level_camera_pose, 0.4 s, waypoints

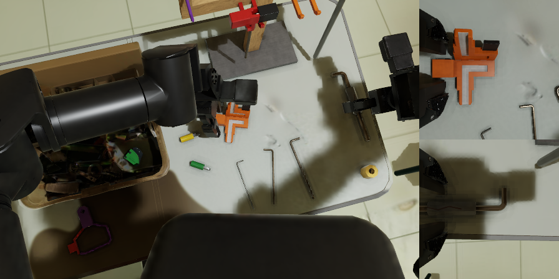R 390 785 282, -5 97 25, 98 0 22, 41. L 21 794 245, 25 97 -3, -11 0 -99, 41. Camera 780, 0 97 23, 100 0 0
R598696320495597525598500522041 L505699311525597497489500401041

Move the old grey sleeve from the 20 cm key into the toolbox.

R597698321494597525598500522041
